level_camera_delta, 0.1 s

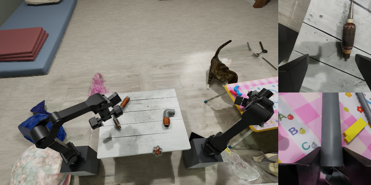R 770 875 487, 50 76 41, 81 -25 -53, 26. L -195 800 331, -1 100 0, 86 1 52, 69. Camera 902, -1 83 56, 100 1 0

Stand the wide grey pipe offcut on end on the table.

R500486501501500500474 L500500500500500500502
